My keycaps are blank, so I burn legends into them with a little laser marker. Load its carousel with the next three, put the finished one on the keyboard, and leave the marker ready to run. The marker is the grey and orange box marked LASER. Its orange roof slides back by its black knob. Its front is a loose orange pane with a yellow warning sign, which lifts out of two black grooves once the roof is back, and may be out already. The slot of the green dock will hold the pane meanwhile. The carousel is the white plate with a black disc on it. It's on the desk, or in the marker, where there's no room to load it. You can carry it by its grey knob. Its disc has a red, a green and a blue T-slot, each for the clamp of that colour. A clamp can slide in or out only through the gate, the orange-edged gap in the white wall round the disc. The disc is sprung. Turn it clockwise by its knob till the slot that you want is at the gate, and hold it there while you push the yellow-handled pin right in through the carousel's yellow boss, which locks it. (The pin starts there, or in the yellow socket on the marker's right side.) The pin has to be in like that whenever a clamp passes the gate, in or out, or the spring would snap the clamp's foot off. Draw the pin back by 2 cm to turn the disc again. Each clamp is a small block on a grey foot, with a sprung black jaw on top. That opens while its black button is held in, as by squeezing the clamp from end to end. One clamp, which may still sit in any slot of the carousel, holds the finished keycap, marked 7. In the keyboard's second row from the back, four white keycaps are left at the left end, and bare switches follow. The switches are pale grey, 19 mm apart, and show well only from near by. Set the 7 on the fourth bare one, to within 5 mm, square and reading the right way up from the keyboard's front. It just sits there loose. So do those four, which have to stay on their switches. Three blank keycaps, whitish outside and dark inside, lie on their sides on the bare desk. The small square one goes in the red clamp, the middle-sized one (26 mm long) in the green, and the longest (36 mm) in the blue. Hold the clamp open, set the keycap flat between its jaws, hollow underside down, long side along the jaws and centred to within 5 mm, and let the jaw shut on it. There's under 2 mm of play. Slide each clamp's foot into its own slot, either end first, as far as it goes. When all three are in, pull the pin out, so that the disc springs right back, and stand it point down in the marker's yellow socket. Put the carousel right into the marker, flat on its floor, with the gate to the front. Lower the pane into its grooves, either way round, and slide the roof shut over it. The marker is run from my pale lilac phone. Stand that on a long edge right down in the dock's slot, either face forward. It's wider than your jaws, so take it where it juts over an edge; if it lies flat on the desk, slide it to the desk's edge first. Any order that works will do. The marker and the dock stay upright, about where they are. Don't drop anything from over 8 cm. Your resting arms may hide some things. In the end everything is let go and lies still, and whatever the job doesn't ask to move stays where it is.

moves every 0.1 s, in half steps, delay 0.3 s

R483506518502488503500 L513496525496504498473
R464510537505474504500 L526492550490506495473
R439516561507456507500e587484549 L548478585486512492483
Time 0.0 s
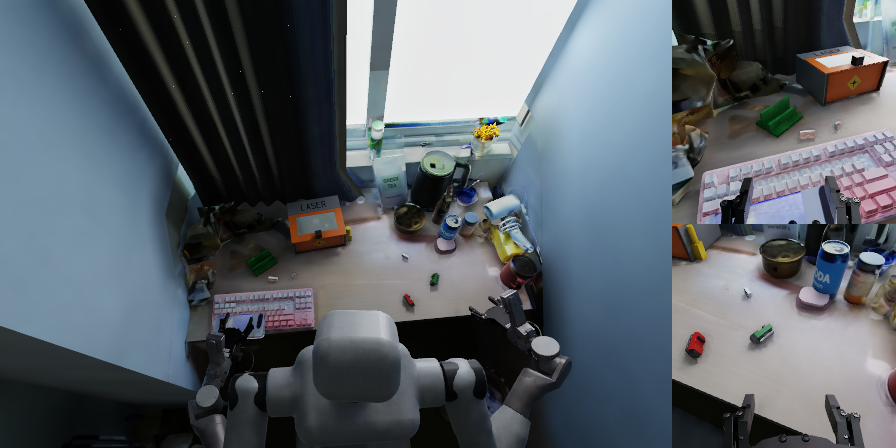C560 R614806350464558573590501544070e593782237 L417805339517526595598503482071e441759208

R424520578511444510500e609478576 L562474607483516492500
R421530582509440511500 L569466617485518491500
R420528583509440511500 L571466618487516491500
R421524573508438502500e582472642 L574468614490508495500
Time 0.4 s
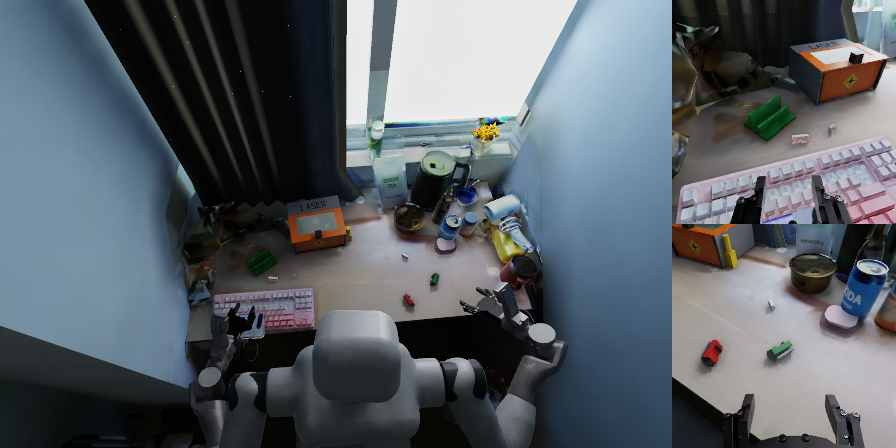C560 R605808359446552566578502563070e602781245 L423805350522535591597496478045e433765213

R421522559507434496500e584442646 L577472612492502495500
R430526525503434482500 L586476607498496497500
R440528502504436472500 L591482604500490500500
R441522480504436465500e541416597 L603488596505482504500
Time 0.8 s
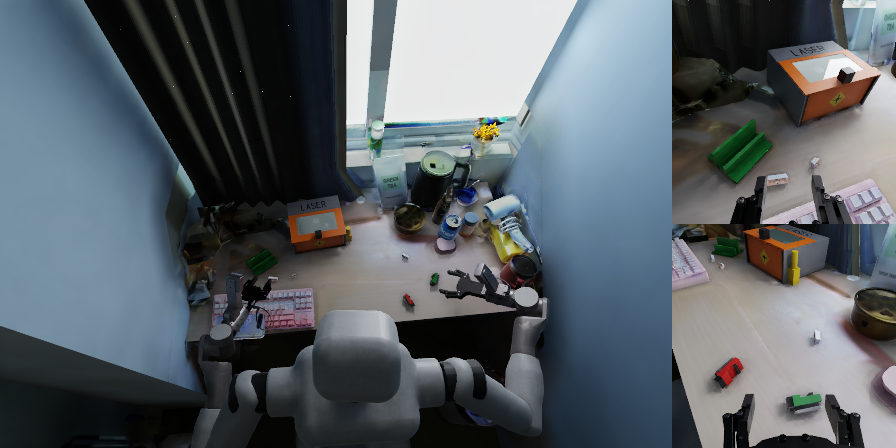C560 R585814373417545533537500593070e620775272 L438801375529545584596487474045e420783238

R446522466502436458500e528420586 L608488593509476506500
R449518459504440457500 L618494587510472505500
R450514461503442460500 L620496586511468507500
R458508470504454469500 L617500578510472505500e608512590
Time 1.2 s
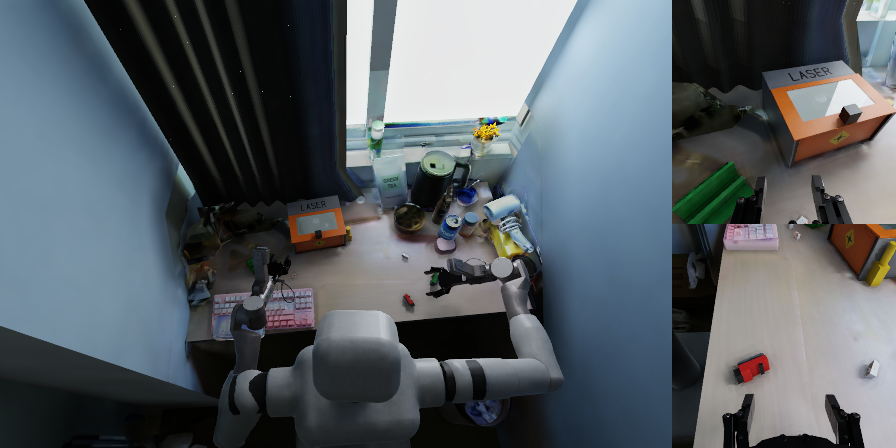C560 R574820370421561501498496600070e629763291 L451800392516545588599491486045e428796258

R471504480504464476500 L611502572510474505500e588498589
R486500492503482489500 L579502555507480507500
R496498500502494496500 L561502537503488505500
L526500519502494503500e512494530
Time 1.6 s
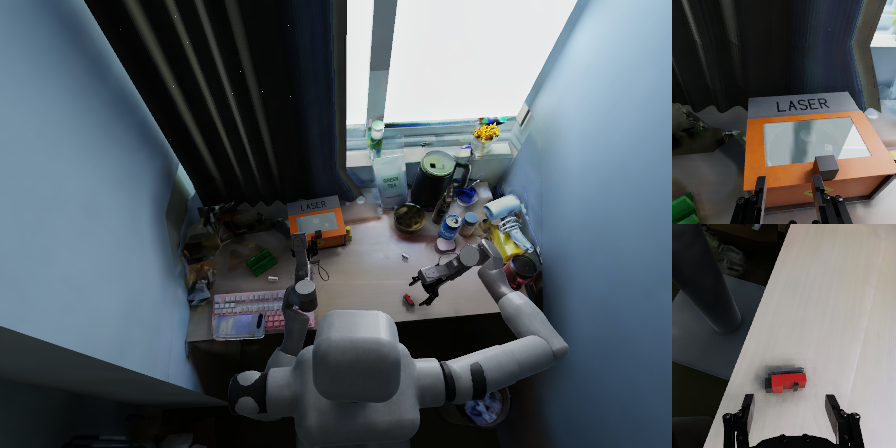C560 R565825362443579477461499592070e630753304 L470799408492538592599497510045e451802276

Re502488503 L513502506e492498517
Re502488503
hold
hold
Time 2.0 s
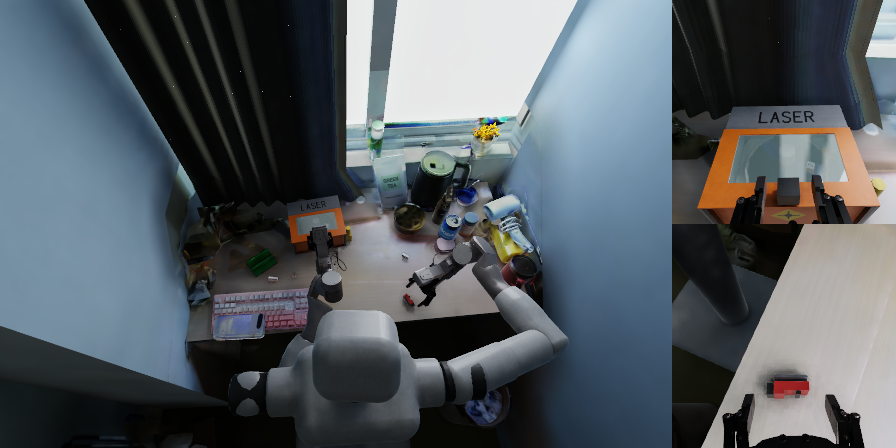C560 R564825361447581474457500590070e630751307 L480800414483535592598500518045e459800285

hold
hold
hold
hold
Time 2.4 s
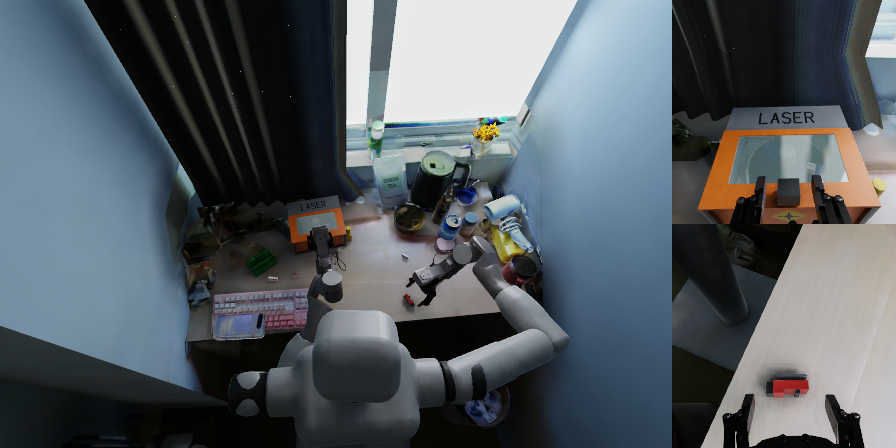C560 R564825362447581475457500590070e630750307 L480800414483535592598500518045e458800285

hold
R494514499 L498518508
R491530496 L497538514
R490536495 L495544515
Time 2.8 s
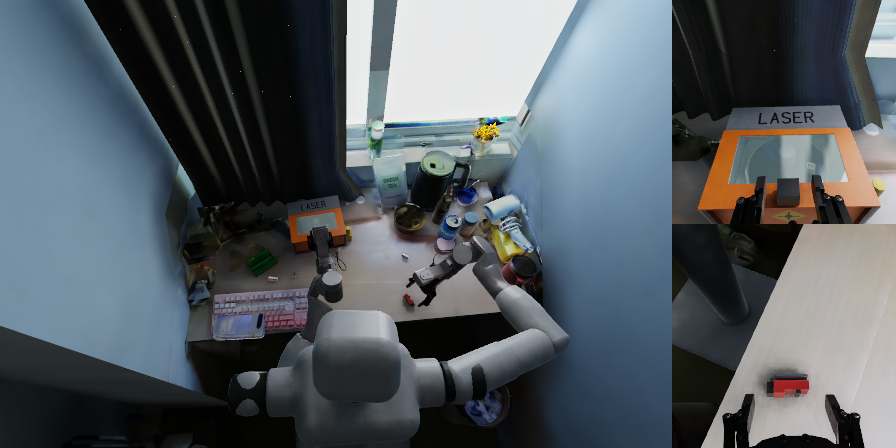C560 R564825362447581475457500590070e630750307 L480800414483535592598500518045e458800286

R492532495 L494536513e462498522
R495524496e496494512 L495518508e457498525
R495522496e497490514 L498502504
R500510500499500498464 L501498502500500500473
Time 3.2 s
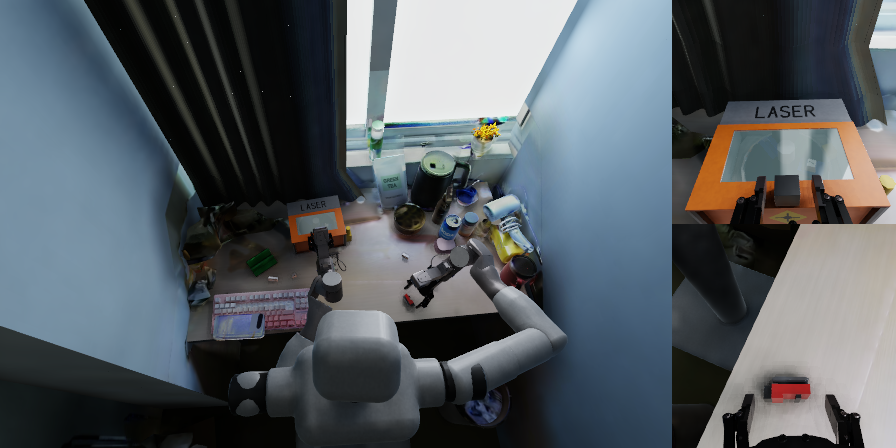C560 R562829361447581475457499590070e629751308 L480806417484535592598499518045e456800286

R501502502499500498464 L500500500500500500473
R498500501500500500475 L500500500500500500482e492500503
R500502500500500500493 L500500500500500500494
R500502500500500500494 L500500500500500500494
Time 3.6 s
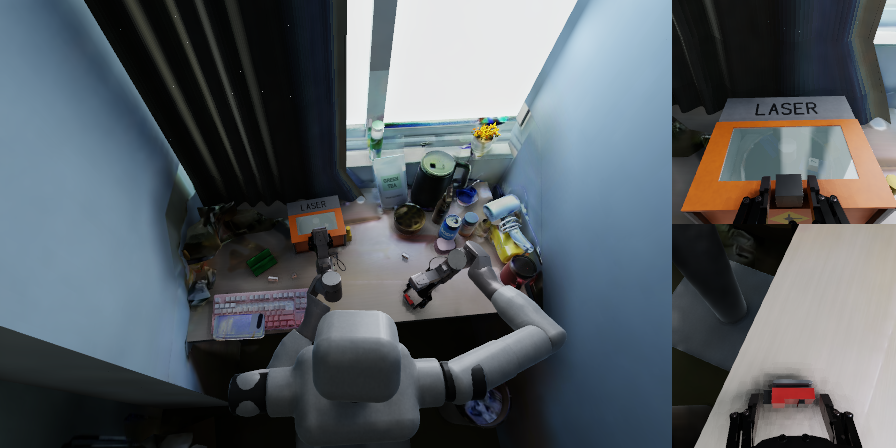C560 R562832361447581475457500590051e629750310 L479807417483535592598500518030e452800289

R500502500500500500494 L500500500500500500494
R500500500500500500494 L500500500500500500504
R491476501508490497504 L497500518
R483452503515482498500 L493500538
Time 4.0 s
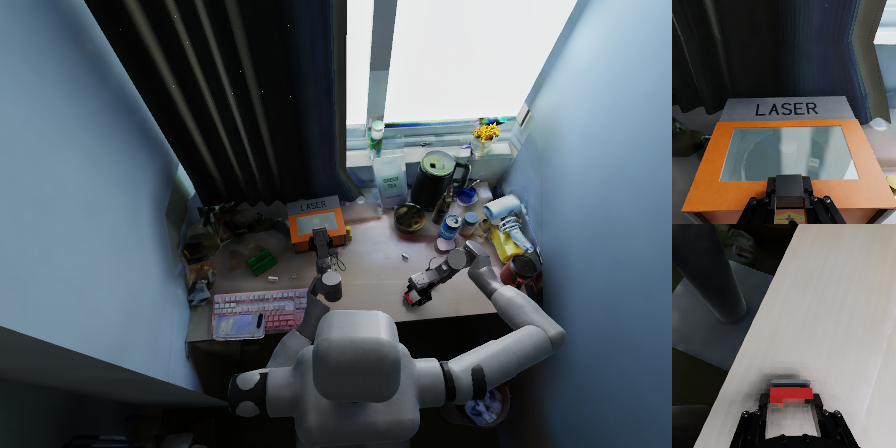C560 R562832361447581475457500590041e629750310 L479807417483535592598500518024e451800290

R455442504538458497500 L490500549
R436448502558436495500 L491500550e481482552
R409464491563426496500 L491500550e477480554
R406482486563428496500 L490498551
R404494478562428494500 L490500551
